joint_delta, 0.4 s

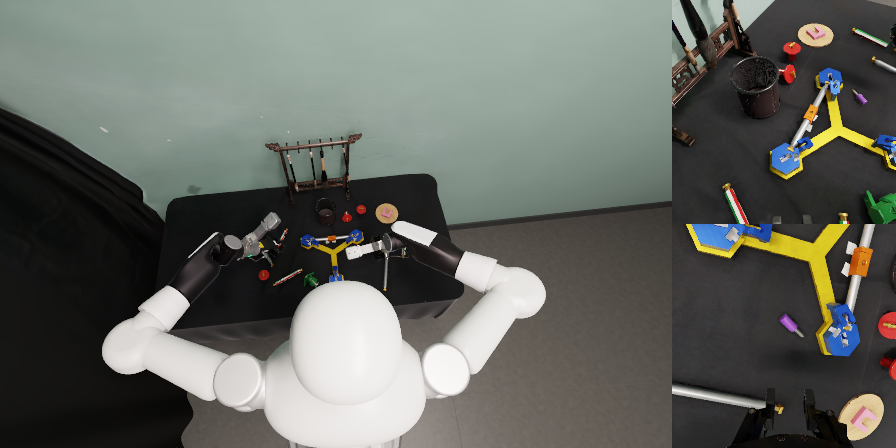R joints 90 51 -105 -104 17 36 47, 445 -147 107, 25 21 -94, 94 18 29, 27. L joints -87 67 103 -98 -63 28 -27, 473 205 146, 37 -53 -77, -83 -55 -2, 20. Camera 0 -2 1267, 44 0 -90, -5 -100 -2

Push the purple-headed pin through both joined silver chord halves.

R521404460530396478576501 L527631499420448456572499
